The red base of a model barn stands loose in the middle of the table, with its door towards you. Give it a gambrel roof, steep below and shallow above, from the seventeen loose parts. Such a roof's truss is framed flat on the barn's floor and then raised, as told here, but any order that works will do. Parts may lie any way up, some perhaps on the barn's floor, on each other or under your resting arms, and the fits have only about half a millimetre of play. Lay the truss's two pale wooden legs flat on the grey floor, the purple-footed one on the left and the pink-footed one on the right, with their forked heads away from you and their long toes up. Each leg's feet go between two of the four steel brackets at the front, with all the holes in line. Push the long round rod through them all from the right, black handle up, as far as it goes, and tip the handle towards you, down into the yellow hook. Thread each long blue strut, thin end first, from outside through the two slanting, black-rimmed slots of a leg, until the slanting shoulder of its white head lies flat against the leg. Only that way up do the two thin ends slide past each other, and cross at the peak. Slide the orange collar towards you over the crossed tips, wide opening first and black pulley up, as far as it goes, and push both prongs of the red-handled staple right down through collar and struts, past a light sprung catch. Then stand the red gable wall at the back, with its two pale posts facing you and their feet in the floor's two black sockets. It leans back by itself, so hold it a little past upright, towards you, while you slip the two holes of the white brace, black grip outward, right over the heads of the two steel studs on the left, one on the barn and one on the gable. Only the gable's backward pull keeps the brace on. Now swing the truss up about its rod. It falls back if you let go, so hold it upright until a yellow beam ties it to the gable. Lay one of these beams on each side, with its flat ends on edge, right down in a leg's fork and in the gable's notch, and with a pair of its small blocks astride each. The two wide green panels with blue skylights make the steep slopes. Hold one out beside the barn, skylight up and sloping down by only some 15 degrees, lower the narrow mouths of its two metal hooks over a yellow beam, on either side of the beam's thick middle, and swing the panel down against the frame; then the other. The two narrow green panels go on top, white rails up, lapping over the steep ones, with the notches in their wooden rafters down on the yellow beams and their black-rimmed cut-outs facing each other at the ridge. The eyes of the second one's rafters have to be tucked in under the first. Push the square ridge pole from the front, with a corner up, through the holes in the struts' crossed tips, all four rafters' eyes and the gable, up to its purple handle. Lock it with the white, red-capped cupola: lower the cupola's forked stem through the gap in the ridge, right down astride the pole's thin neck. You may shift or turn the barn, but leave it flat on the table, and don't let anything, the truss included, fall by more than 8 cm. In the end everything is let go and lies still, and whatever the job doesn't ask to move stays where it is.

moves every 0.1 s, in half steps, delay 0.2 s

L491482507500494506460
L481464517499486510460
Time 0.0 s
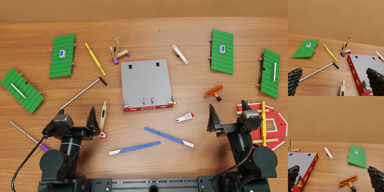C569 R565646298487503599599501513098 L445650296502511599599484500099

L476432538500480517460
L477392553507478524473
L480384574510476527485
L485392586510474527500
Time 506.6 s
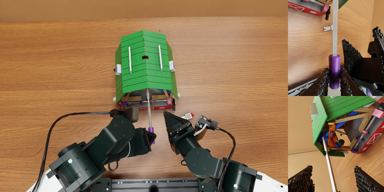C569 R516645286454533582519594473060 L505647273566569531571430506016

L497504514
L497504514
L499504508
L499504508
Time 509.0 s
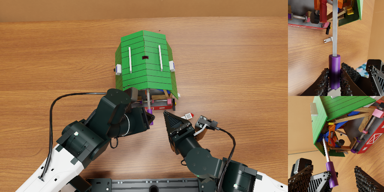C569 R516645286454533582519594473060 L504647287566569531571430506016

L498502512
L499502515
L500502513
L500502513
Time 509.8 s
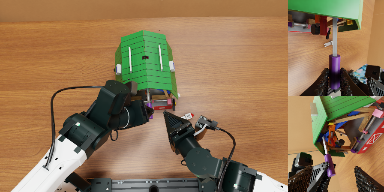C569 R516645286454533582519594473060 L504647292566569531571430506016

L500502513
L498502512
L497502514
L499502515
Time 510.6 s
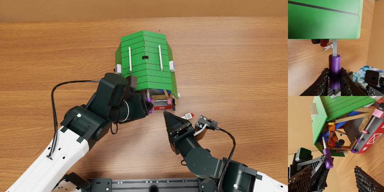C569 R516645286454533582519594473060 L504647296566569531571430506016

hold
hold
hold
hold
hold
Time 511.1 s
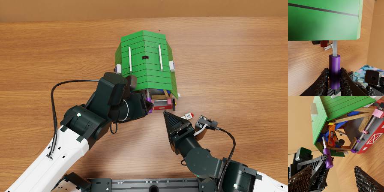C569 R516645286454533582519594473060 L504647296566569530571430505016

L500502500500498500490
L499502502
L499504504
L498504506
L497504508
L497502508
L497502509
L497504509
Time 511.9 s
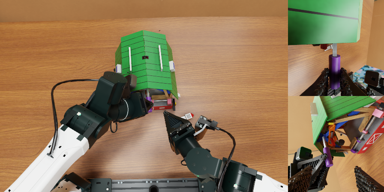C569 R516645286454533582519594473060 L504647297566568530570429505016

L497504508
L497502508
L497502509
L497502509
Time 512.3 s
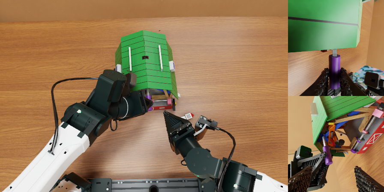C569 R516645286454533582519594473060 L504647298566568530570429505016

L497502509502498501490
L497502509
L497502509
L496502511
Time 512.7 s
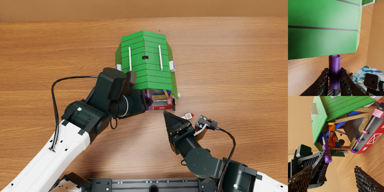C569 R516645286454533582519594473060 L503647300566568531570429505016

L496502511
L498502512
L496502511
L496502511
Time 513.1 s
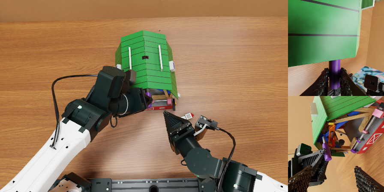C569 R516645286454533582519594473060 L503647301567568531570429505016

L497502509
L497502508
L496502505
L497502503
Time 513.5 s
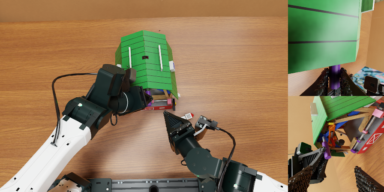C569 R516645286454533582519594473060 L503647302567568531570429505016

L497502503
L497502503
L497502503
L497502503
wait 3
L497502501499498502514
L497502501499498502511
L500502500499498502507
hold
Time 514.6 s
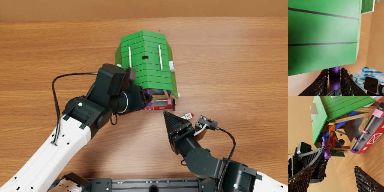C569 R516645286454533582519594473060 L503648303566568532571430506027

L503498497
L504498495
L504498495
L504498482
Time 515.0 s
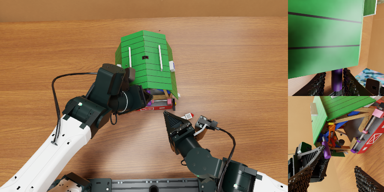C569 R516645286454533582519594473060 L503648303565569532571430506026

L505500468
L505500455
L500506445
L499514442496500501500
L499518442493502502500
L498518457493502502500
